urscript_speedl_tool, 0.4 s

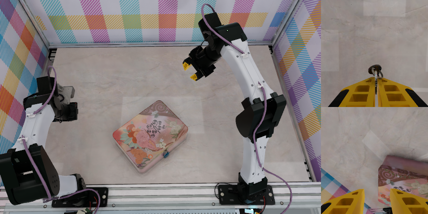R 103 710 550, -42 90 14, 60 39 -70, 29. L -356 839 445, 2 93 37, 100 -3 3, 1. Camera 943, -1 87 49, 100 1 0

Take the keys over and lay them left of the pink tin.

speedl(in_tool([0.000, 0.000, 0.000, 0.00, 0.00, 0.00]), a=5) # right
rq_move(173) # right
speedl(in_tool([-0.037, -0.012, 0.098, 0.02, -0.03, -0.01]), a=5) # left
rq_move(255) # left
